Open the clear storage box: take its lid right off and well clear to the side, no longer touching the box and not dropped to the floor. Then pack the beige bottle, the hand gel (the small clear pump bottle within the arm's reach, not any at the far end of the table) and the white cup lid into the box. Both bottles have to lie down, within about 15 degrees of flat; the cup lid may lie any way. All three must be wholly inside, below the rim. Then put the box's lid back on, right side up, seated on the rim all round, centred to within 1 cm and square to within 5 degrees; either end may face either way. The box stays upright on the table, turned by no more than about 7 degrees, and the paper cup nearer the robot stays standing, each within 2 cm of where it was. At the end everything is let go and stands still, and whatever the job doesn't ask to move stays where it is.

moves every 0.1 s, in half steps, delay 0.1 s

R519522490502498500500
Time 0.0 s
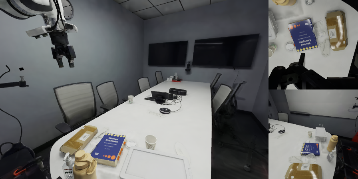C515 R412512401505600505412502547088e359452288

R539542482504498499500
R558560475506496499500
R551550476506496497500
R556550471507494495500
R559552469507494495500
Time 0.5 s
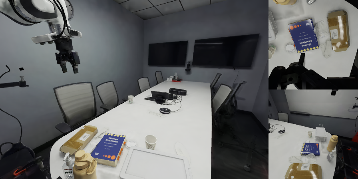C515 R418521399503600506411500546088e360452288

R566558463509492492500
R553544466507494493500
R555546465507494493500
R557548465509494492500
R564558462509492492500
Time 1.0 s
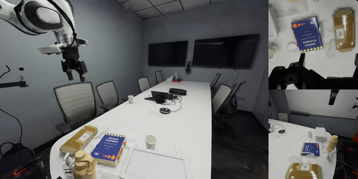C515 R426530395504599510410499544088e360453287

R553544466507494495500
R553548466507494495500
R557550467507492493500
R567558465507492493500
R553546470505494493500
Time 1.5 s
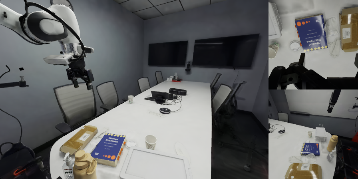C515 R435540390504599514409498542088e361453286

R558550471505494493500
R562554472505494493500
R569564469507492493500
R558550473503494493500
R558554471503494493500
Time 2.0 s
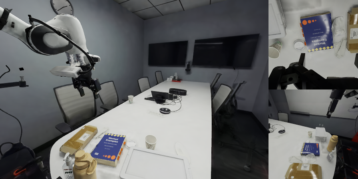C515 R445550386505598518408498539088e364452288

R562554472505494493500
R569562469505492493500
R556550473503494495500
R558554473503494495500
R560556474505494495500
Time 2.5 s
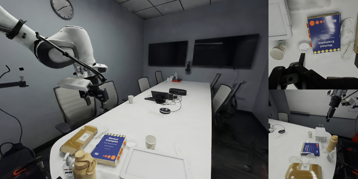C515 R455561380507598520407499537088e370451293

R566564473507494495500
R551550480507494497500
R553554480507494497500
R554554484507494497500
R563562480507494497500
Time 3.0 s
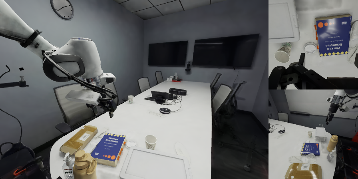C515 R464571375508597524406499534088e377450299

R550550485506494497500
R556552483506494497500
R565554486505494495500
R574560482507494495500
R564548484503496493500
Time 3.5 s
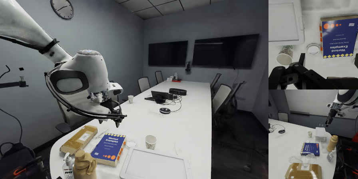C515 R471580372507596529405497532088e384450306

R568552481501494494500
R572554482500494492500
R576556482502494491500
R568550481500494492500
R554550486499494494500
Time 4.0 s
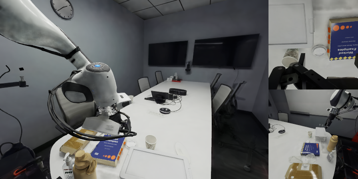C515 R480590368508594532405498530088e391453319

R543548490
R533544494
R528538499
R525530501
R521524502
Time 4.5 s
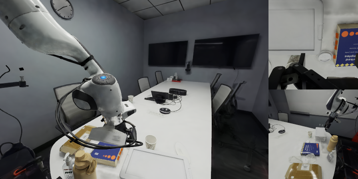C515 R485598365510595531404500529088e397457330

R519520503
R519518503506498499500
R519516503506498499500
R517516503506498499500
R517510505
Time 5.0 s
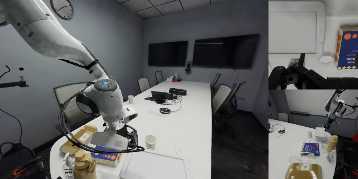C515 R486603365510595531404500529088e400459334

R513504506
R513500506
R511498506
R511496506
R511496506
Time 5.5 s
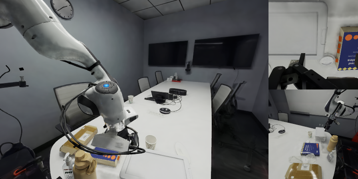C515 R487604365510595531404500529088e401460335

R509496504
R507498503
hold
hold
hold
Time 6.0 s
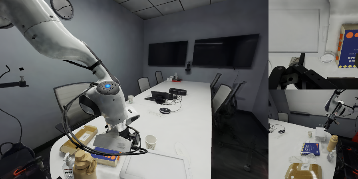C515 R488603365510594533404500528088e402460335

hold
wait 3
R501528508500500500462
R505556517500500500462
R509584525498500500464
R509574517496498501474
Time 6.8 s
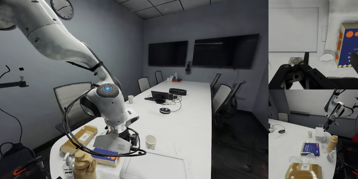C515 R488606367510593534404500528071e403462337

R514582518494498499484
R518580519496500499494
R518576521
R519564515
R518556511
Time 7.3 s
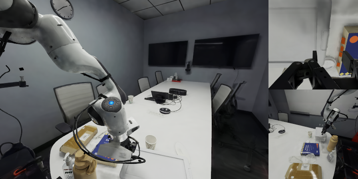C515 R488620372508594534404498528050e410471346

R518546509
R518538507
R515532505
R515526503
R512518500
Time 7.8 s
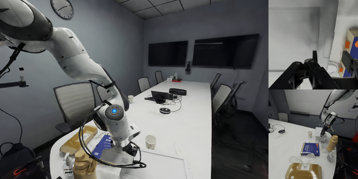C515 R489629374508594534404498528050e414477351

R512514500
R510514500
R510516500
R510516500
R509512496
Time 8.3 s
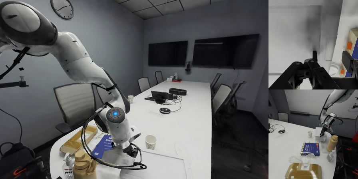C515 R489632376508594534404498528050e416480353

R509508494
R507504495
R507504493
R505504493495500497460
R505504493495500497460
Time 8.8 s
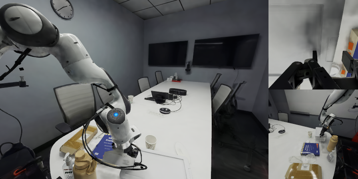C515 R490633376508594534404498528049e416480353

R505504493497500496460
R499506494498500498462
R495506495498500500470
R495506495498500500470
R495506495498500500470
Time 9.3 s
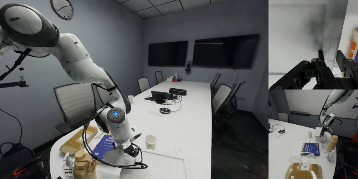C515 R491632376510594533404500528030e416480353

R495506495
R495506495
R495506495
R495506495
R495506495
R495506495
R495506495
R495506495
R495506495
R495506495
R495506495
R495506495
R495506495
R495506495
R495506495
R495506495
R495506495
R495480495
R493452495
R490424500
R487396505
R478400535
R469414561500500502490
R460436579
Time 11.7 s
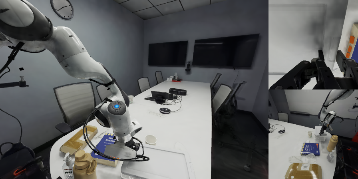C515 R492624379510594533404501527030e413476351

R457454585
R459466587496500503490
R466470590
R480472567
R486472566498500498490
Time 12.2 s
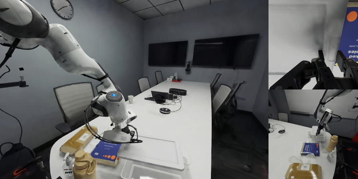C515 R485620395508594533403500525030e407474354

R489476569
R487476582
R490482567498500500490
R489484571
R489486573
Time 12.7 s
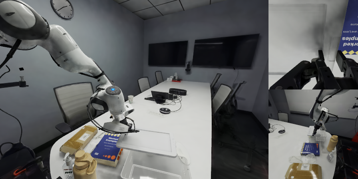C515 R482617409508594534403499524030e404474357

R488486586496500499490
R490486569
R487488574
R490488577
R489486585496500499490
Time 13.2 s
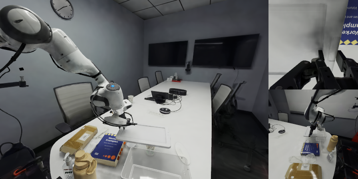C515 R478616424507594534403499523030e401477362

R492486569
R491486573
R490486577
R488484588498500498490
R489486569
